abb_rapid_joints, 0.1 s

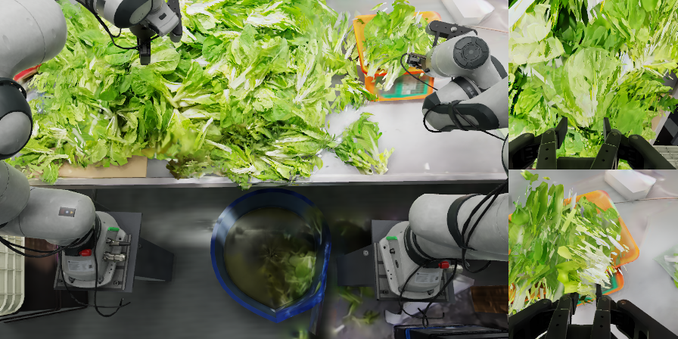R joints -14 -7 6 -155 -44 175 50, 511 -497 191, 47 -13 -87, -26 -96 0, 27. L joints -3 4 -20 -121 15 115 48, 493 330 241, -6 26 -97, -98 -20 0, 54. Camera -152 -13 1193, 31 1 -95, 3 -100 0
T_ROB_R: MoveAbsJ [-13.6,-7.1,6.4,-154.7,-43.6,175.1,50.2], vmax, fine, tool0;
T_ROB_R: g_MoveTo 27.4;
T_ROB_L: MoveAbsJ [-2.8,3.8,-19.7,-120.6,15.3,114.5,47.9], vmax, fine, tool0;
T_ROB_L: g_MoveTo 53.6;

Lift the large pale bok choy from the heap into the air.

T_ROB_R: MoveAbsJ [-17.2,0.7,7.2,-150.5,-58.4,177.3,62.0], vmax, fine, tool0;
T_ROB_R: g_MoveTo 26.5;
T_ROB_L: MoveAbsJ [-2.9,3.3,-19.7,-121.3,15.5,114.7,47.9], vmax, fine, tool0;
T_ROB_L: g_MoveTo 53.1;
